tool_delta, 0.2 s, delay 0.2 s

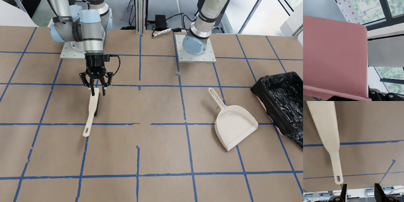R -194 626 394, 7 70 -71, 100 -7 3, 45. L 930 282 443, 73 59 -35, 42 -79 -46, 4. Camera 792, 5 86 50, 100 -6 0

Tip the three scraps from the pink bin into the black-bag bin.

R500500500500500500501 L417457450473520525496
